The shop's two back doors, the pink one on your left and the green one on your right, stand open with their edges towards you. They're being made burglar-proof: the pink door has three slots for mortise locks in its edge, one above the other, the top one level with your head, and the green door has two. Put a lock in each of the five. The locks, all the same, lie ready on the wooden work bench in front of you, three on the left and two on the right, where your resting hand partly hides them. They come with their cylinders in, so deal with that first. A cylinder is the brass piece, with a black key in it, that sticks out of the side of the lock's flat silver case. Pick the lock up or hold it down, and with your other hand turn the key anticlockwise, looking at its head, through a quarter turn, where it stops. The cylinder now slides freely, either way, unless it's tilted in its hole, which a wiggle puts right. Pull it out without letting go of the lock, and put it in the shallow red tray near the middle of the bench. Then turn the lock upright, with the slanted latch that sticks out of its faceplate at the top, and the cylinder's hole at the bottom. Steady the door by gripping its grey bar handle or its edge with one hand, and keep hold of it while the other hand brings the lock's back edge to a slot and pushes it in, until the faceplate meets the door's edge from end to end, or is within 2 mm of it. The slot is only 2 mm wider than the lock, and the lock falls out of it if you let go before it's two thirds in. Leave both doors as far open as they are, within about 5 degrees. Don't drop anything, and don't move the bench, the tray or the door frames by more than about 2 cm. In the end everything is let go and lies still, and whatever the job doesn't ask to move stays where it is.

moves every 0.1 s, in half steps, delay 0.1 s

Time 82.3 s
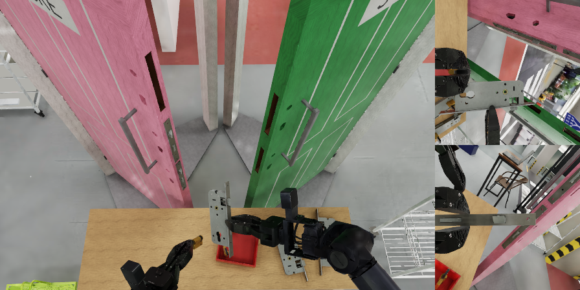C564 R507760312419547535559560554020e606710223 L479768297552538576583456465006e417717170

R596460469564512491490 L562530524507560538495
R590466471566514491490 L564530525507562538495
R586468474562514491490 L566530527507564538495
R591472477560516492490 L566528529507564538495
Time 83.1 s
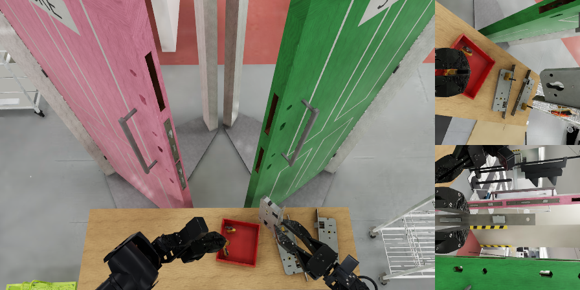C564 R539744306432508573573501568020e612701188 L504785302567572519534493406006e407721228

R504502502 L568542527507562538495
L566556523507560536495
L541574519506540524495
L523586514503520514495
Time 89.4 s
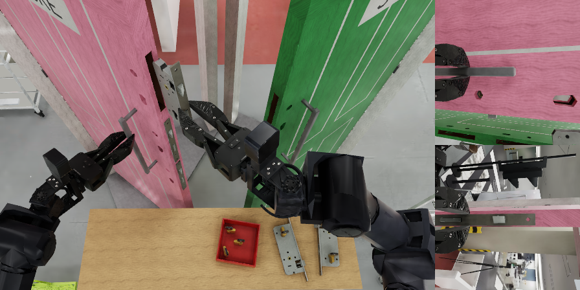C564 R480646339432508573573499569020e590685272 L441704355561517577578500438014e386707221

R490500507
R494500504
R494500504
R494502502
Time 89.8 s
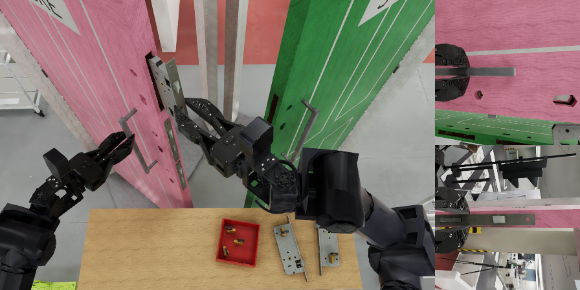C564 R478646340432508573573499569020e588685273 L441704355561517577578500438014e386707221

R494500498
R494500496
R494500494
R494502496
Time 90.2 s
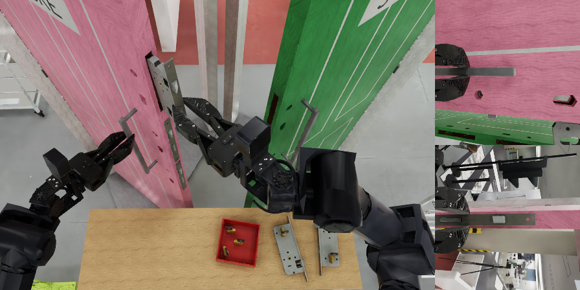C564 R477646340432508573573499569020e587685274 L441704355561517577578500438014e386707221

R494500496
R496500500500494502490
R498500504500490502490
R501502508498488500490
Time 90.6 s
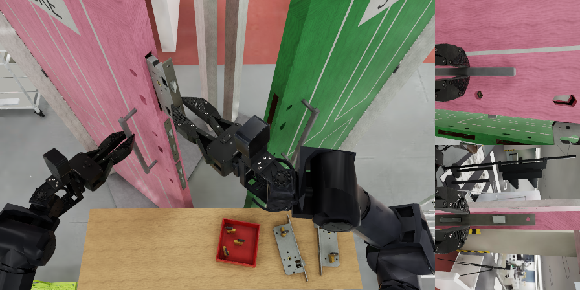C564 R477646341430507571571499570020e587685274 L441704355561517577578500438014e386707221

R501500510498486500490
R502500506500490500490
hold
hold
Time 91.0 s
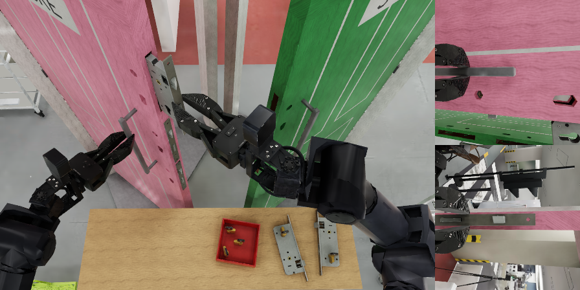C564 R477646342425508566566499575020e589684273 L441704355561517577578500438014e386707221

hold
hold
R495502508502496506490
R489504517507490508490
R485510519507492508490
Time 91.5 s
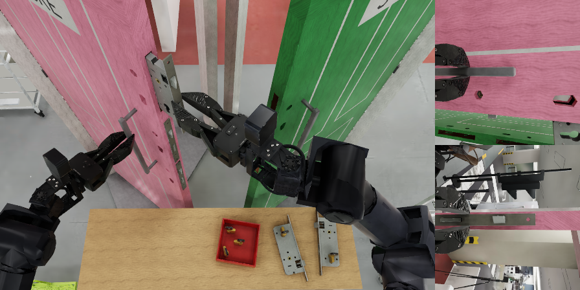C564 R476646343423505564564499577020e589686272 L441704355561517577578500438014e386707221

R483512517505496510490
R477512520503500508490
R475514520
R483510511
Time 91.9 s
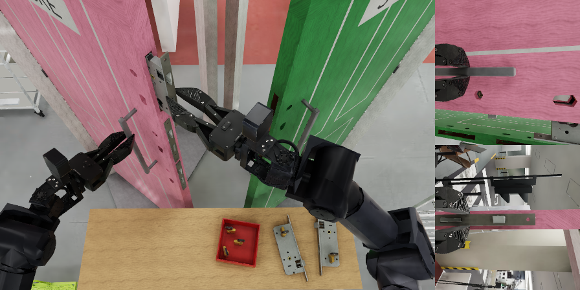C564 R473647347422499562562500578020e588689271 L441704355561517577578500438014e386707221

R487506511502500500490
R485500511
R485504511
R487502509
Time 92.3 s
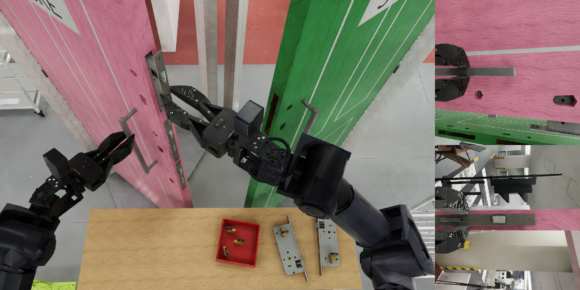C564 R470649349422498562562499578020e585690272 L441704355561517577578500438014e386707221

R487502509
R490500507
R490502507
R490502507
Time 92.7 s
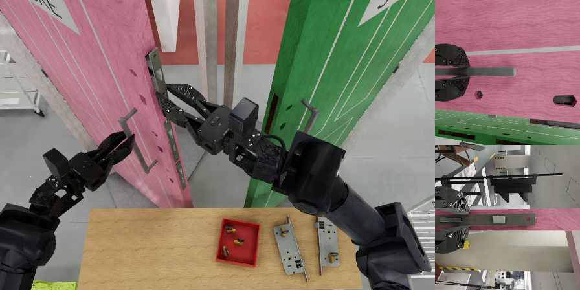C564 R468649351422498562562499578020e583690273 L441704355561517577578500438014e386707221

R492502505
R496502502
hold
hold
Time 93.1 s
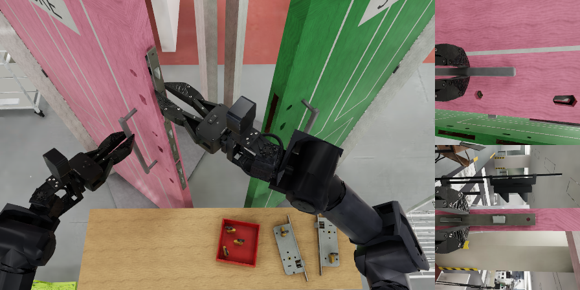C564 R467649352422498562562499578020e582690274 L441704355561517577578500438014e386707221

R498502500500500500514
R498502500500500500508
R500502500498500500506
R500508500
R500506500
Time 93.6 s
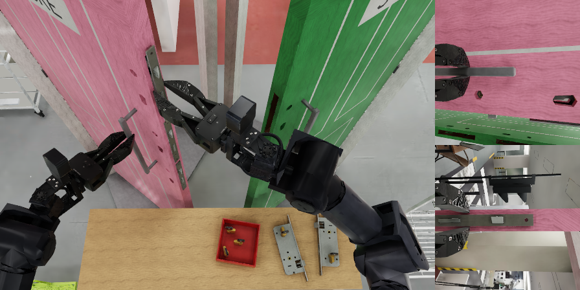C564 R467648352422497562562499578027e582690274 L441704355561517577578500438014e386707221

R500506500
R500504500
R508498493
R515490489498500498500
R521484486
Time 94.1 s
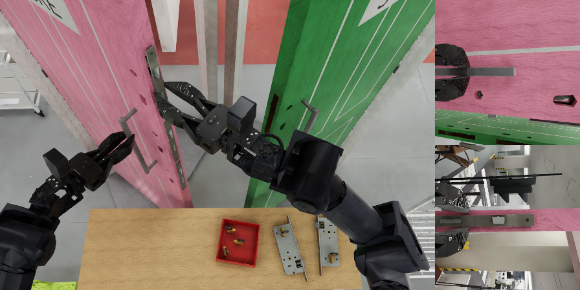C564 R467649351422498562562500578027e583690274 L441704355561517577578500438014e386707221

R521480486500500498500
R511488491500500498481
R504492498500500500481
R500498498500500500485
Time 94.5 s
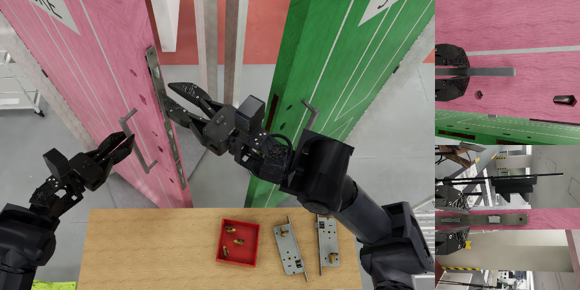C564 R470646349422500562562500578018e585688274 L441704355561517577578500438014e386707221

R502498498500500500495
hold
hold
hold
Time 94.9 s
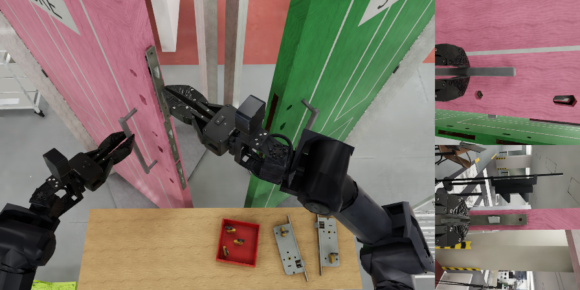C564 R471646349422500562562500578007e585688274 L441704355561517577578500438014e386707221

hold
R496498506
R491496511
R493498509
R490502507
R491500511
